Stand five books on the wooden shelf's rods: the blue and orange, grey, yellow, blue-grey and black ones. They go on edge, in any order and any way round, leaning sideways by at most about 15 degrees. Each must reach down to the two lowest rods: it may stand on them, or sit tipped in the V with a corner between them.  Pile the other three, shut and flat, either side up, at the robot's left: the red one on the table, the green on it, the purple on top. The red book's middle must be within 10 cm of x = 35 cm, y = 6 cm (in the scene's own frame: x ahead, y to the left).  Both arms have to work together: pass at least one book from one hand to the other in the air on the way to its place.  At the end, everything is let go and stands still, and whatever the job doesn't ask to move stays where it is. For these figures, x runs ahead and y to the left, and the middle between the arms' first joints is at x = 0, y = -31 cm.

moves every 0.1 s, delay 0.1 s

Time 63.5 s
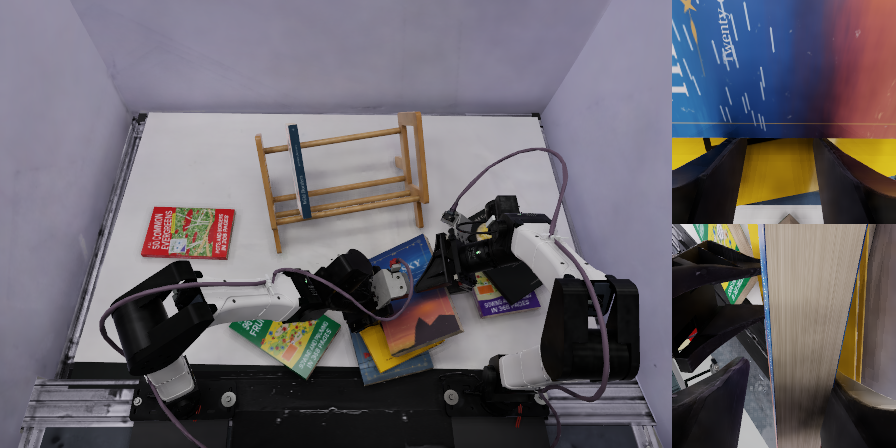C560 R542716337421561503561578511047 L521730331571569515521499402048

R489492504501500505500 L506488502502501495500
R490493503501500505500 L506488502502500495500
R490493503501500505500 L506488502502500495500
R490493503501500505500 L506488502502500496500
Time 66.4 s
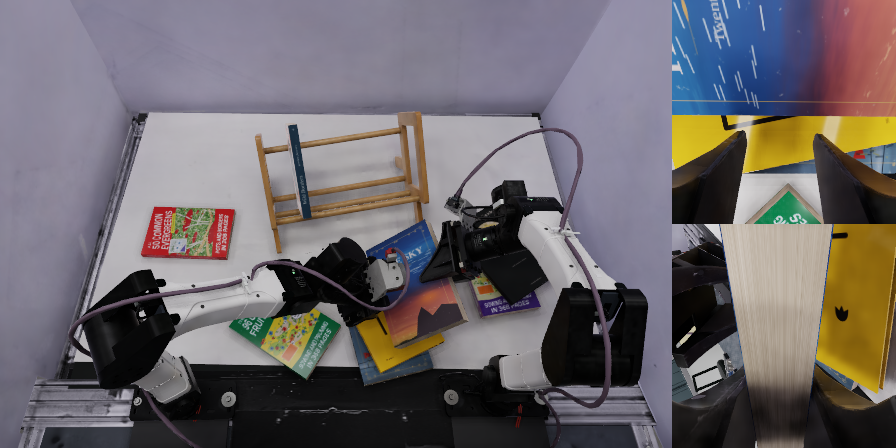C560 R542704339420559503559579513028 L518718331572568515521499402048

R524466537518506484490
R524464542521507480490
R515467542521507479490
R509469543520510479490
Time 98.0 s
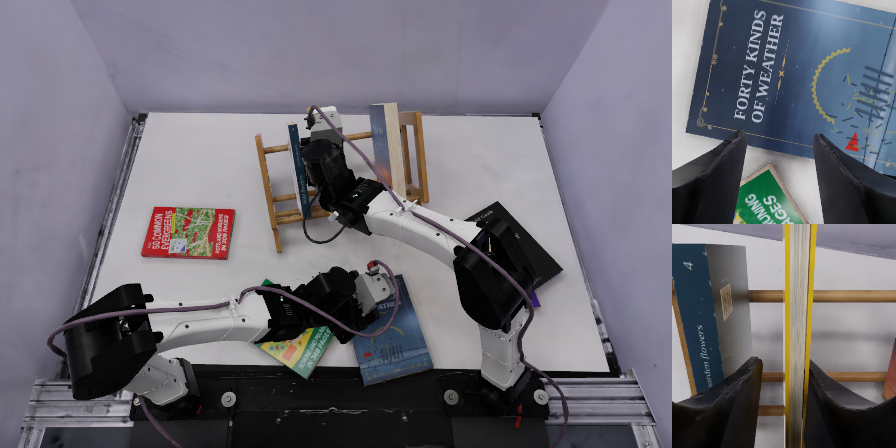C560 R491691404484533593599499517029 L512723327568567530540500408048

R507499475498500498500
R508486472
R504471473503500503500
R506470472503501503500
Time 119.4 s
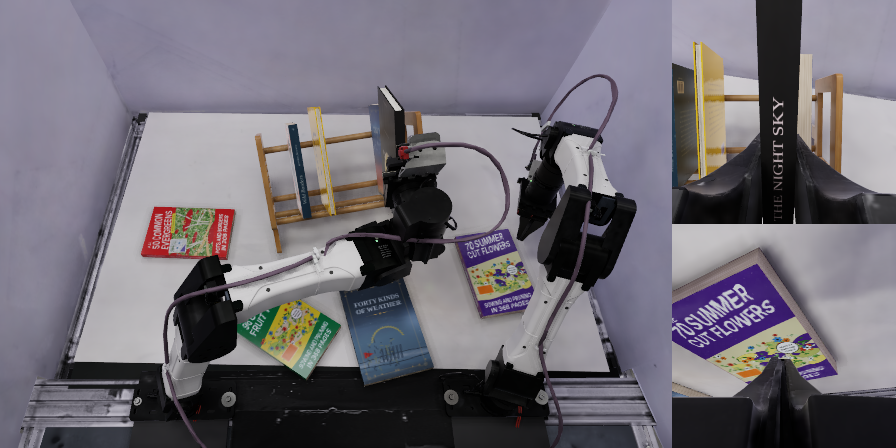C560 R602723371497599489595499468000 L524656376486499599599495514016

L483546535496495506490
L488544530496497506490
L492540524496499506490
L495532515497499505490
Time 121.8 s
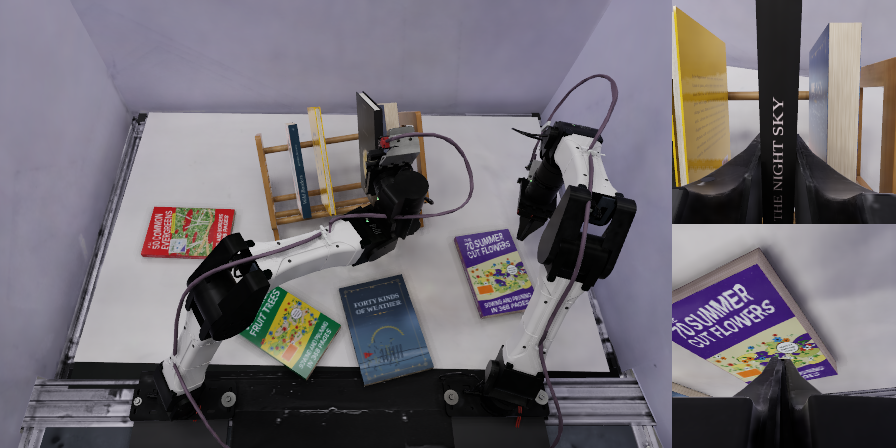C560 R602723371497599489595499468000 L518676394483502598598502517016

L499495499
L500495499
L500496499
L500496499
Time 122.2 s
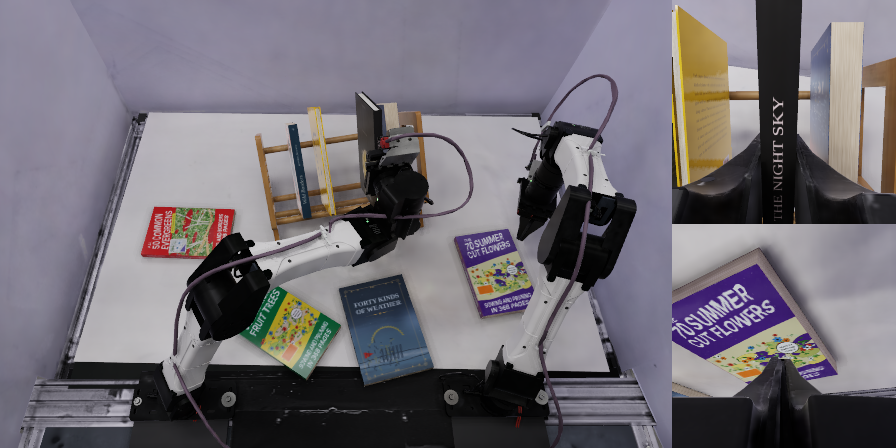C560 R602723371497599489595499468000 L518676394482502598598502518016

L501496499
L501496499
L501496499
L501497499
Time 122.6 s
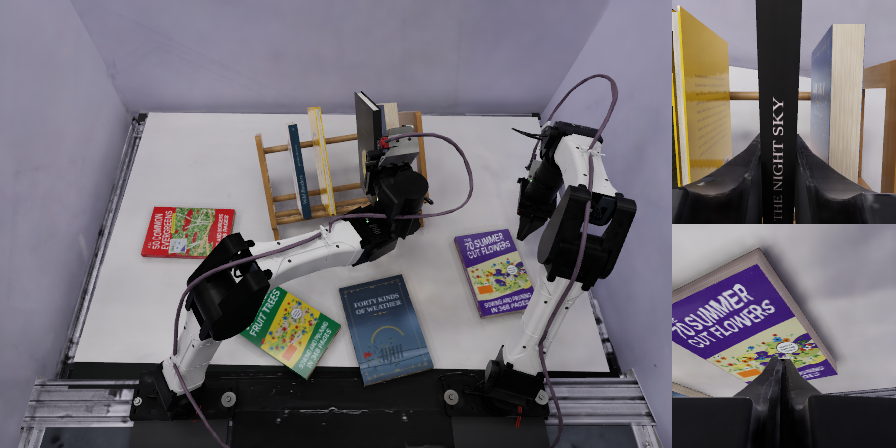C560 R602723371497599489595499468000 L518675394482501598598501518016

L501497499
L501498499
L500498499
hold
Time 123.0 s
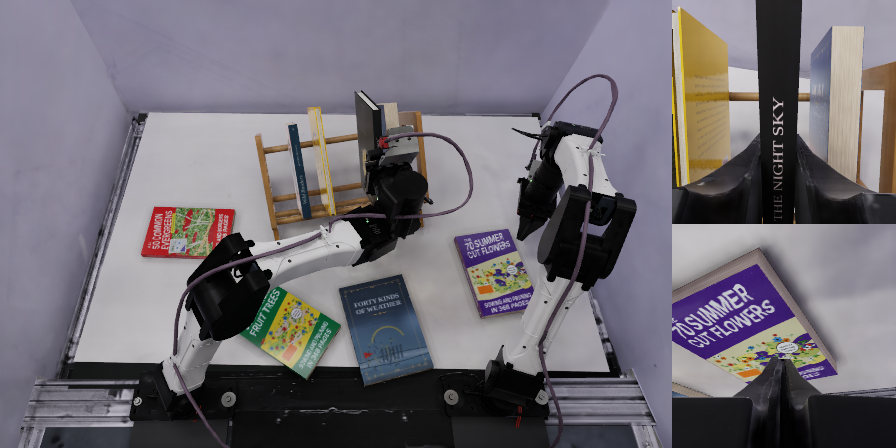C560 R602723371497599489595499468000 L518675394482501598598500518016

L498509510495500499490
L496521521491500498490
L495528527488500498490
L494535535486500498490
L494545535483500499490
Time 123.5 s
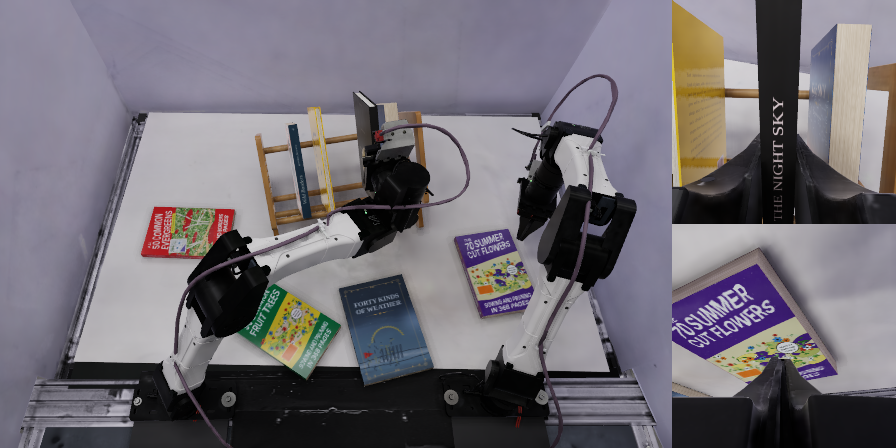C560 R602723371497599489595499468000 L516678400481508598598497519016

L497542526485501501490
L499539518486502501490
L499534512487502501490
L501521508491501500490
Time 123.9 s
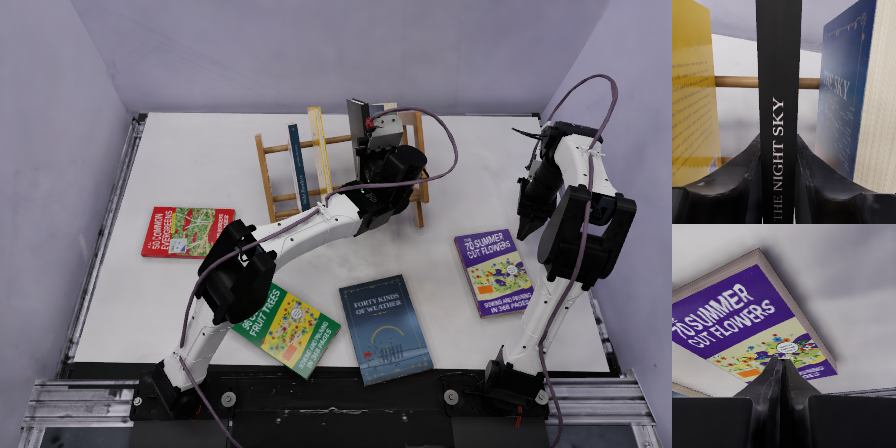C560 R602723371497599489595499468000 L515690406482520596598501518016

L500512507494500499490
L498507504496499500490
L498506503
L498505503498499501518
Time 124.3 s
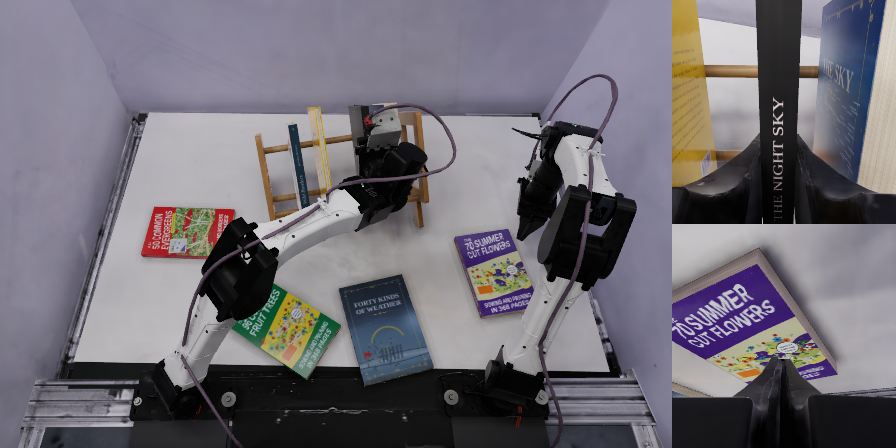C560 R602723371497599489595499468000 L516691407483524595598500518016

L499505503498499501518
L499505503499499501517
L497510502498499503500
L495517500496500505500
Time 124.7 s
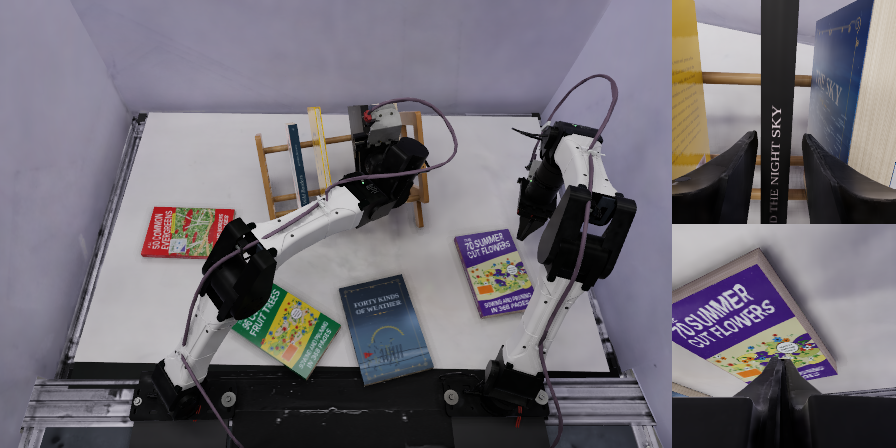C560 R602723371497599489595499468000 L517688408483523596598496518032

L495518500496500505500
L496513499497500504500
L500506486498500503500
L504502473
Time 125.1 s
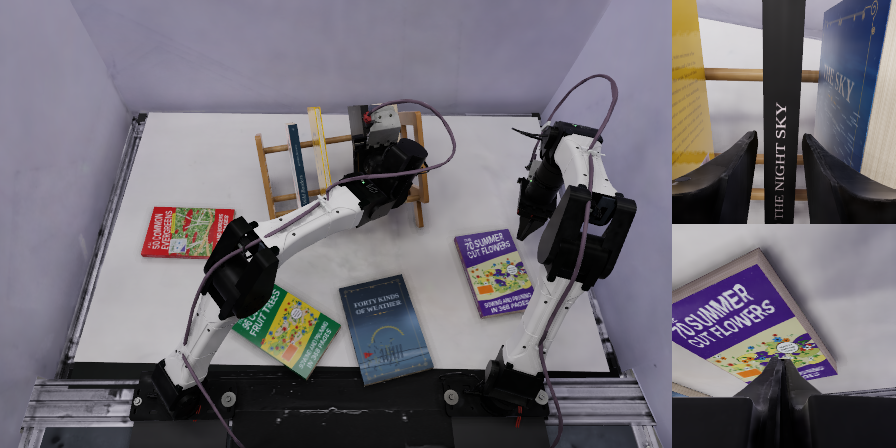C560 R602723371497599489595499468000 L515691409482525595598500519032

L506499465
L507490462
L506478464503500498500
L500470475504499496500
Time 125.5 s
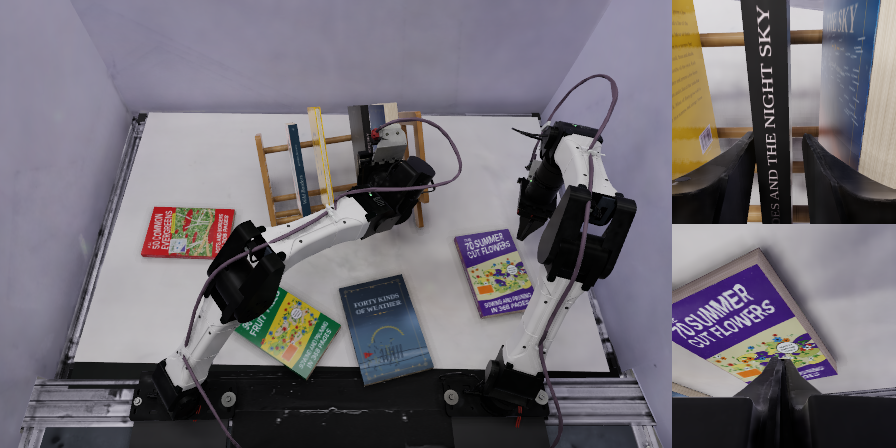C560 R602723371497599489595499468000 L519698400482529594598506517032

L496467481505498495500
L495469484505497495500
L495473484504497496500
L497476483503498497500
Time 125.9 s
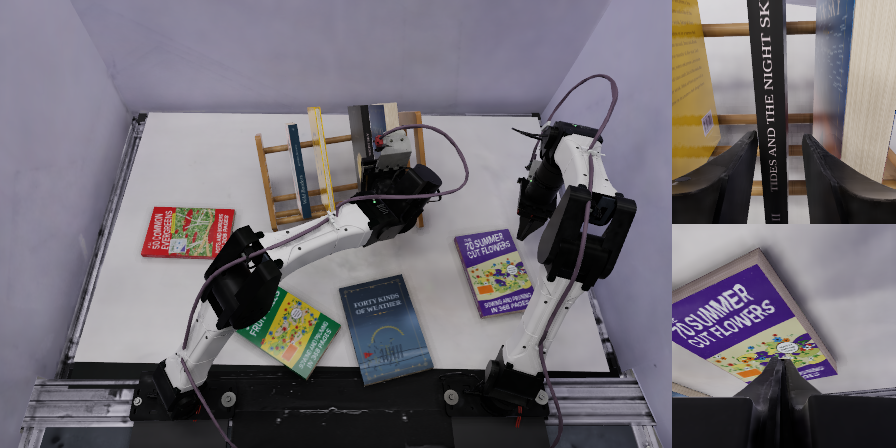C560 R602723371497599489595499468000 L518695397482528594598504518032

L498477482503499498500
L498475482504499497500
L498473482504499497500
L496473485504498497500
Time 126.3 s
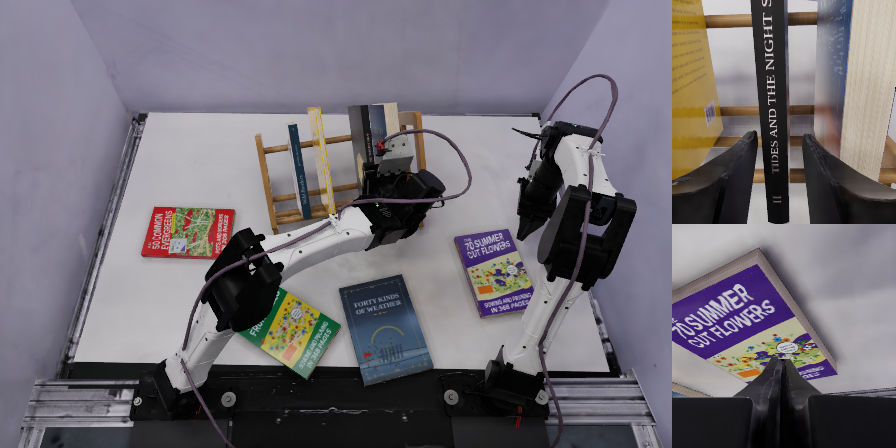C560 R602723371497599489595499468000 L519696393482528594598505517032

L496474488504498497500
L495475491504498497500
L496474493504499496500
L497474493504499496500
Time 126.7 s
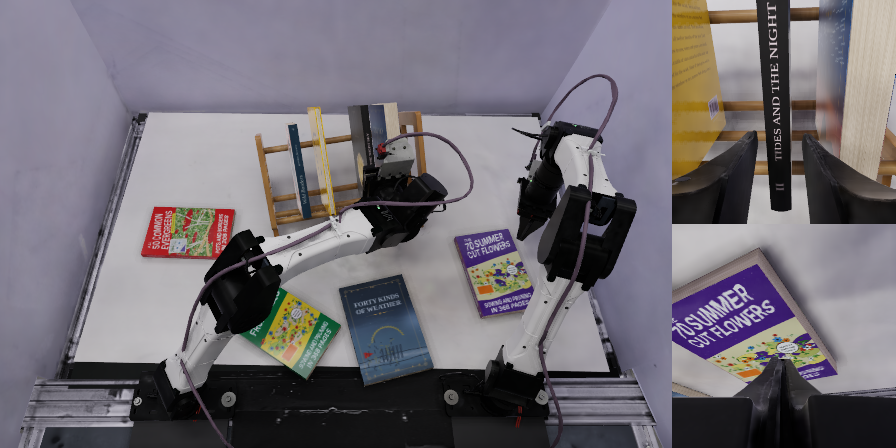C560 R602723371497599489595499468000 L519696392481528594598505518032

L497474493504499496500
L497475494504499496500
L498483495503499498500
L498495498
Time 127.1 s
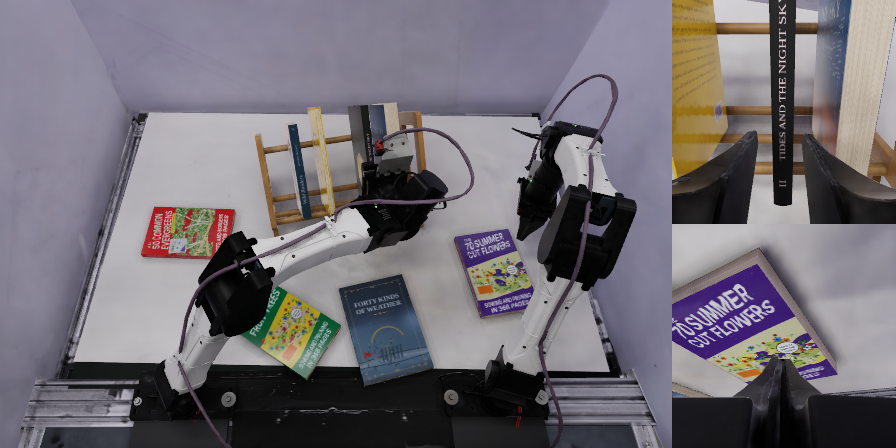C560 R602723371497599489595499468000 L518688390482525595598500519032

L500505500
L501510501
L501509501
L501509501
L501509501
L501509501
L501508501
L502508501
L501507501
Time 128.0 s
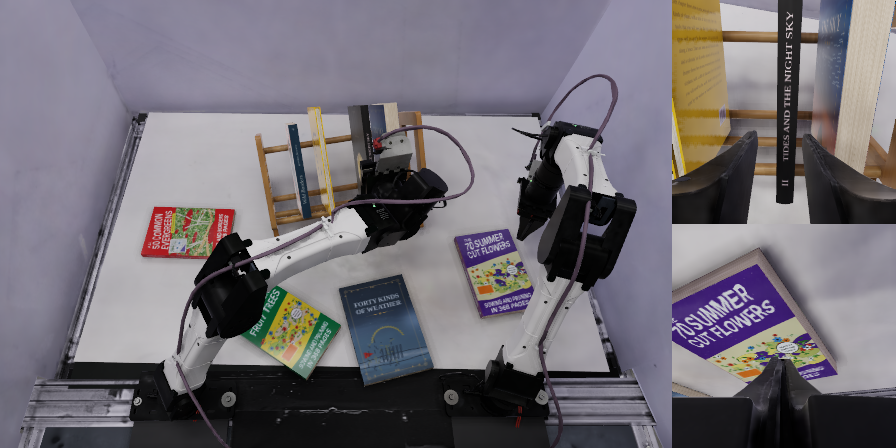C560 R602723371497599489595499468000 L518687390481525595598500519032

L501506501
L501502500
hold
hold
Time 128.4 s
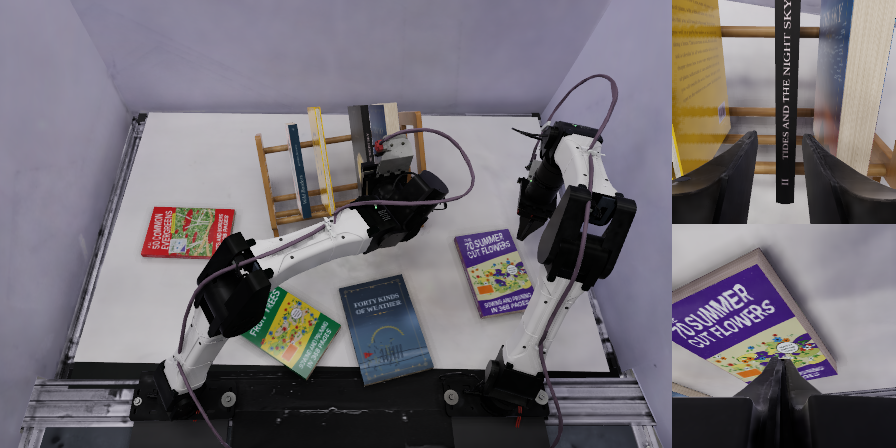C560 R602723371497599489595499468000 L518689390481525595598502519032

hold
L502499489497506504500
L503499478493512509500
L503500468490517514500
L503490462489521514500
L501480461490521512500
L499478462490521512500
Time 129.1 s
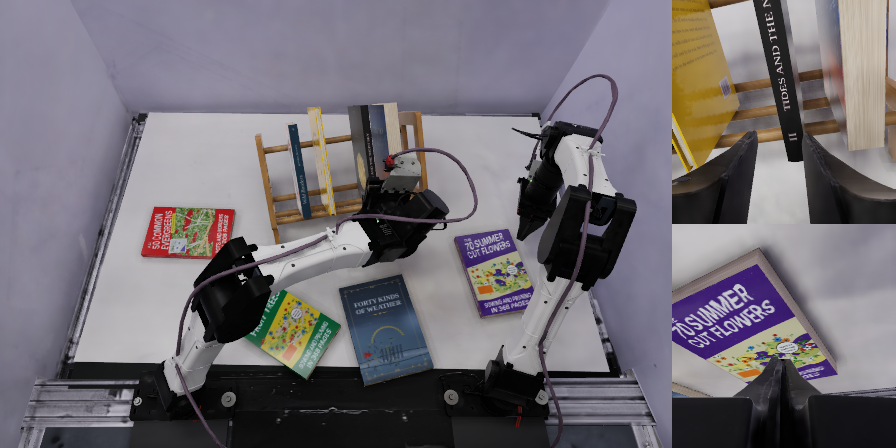C560 R602723371497599489595499468000 L519696380491534593598521502032

L497485463489521513500
L496494462488522515500
L494501462488522517505
L494501461488523516505
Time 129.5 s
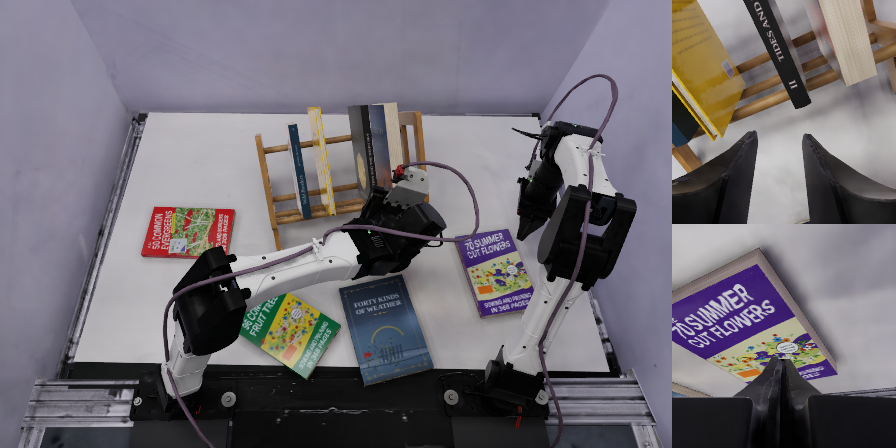C560 R602723371497599489595499468000 L518696370502544590592534481033

L493500461488523516508
L493499461488522515505
L492500461488522515507
L492503461488522515500
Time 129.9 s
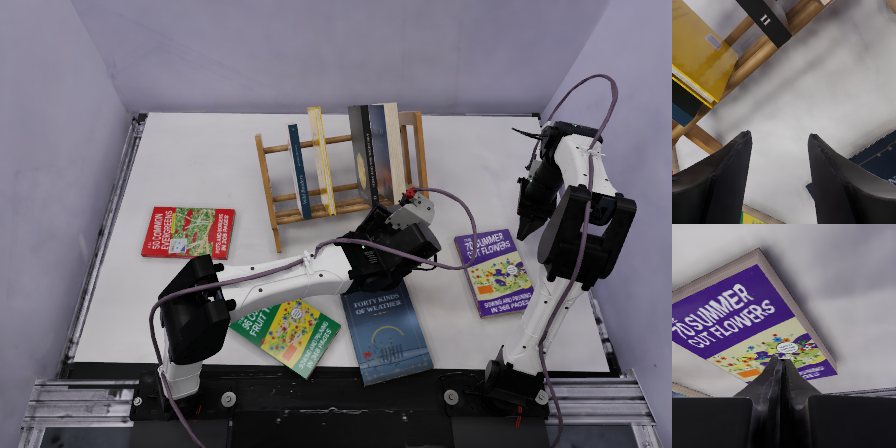C560 R602723371497599489595499468000 L516699359510555583579546460041

L490506460487522515506
L490506460487522515500
L489506460487522515507
L489506460487522515505
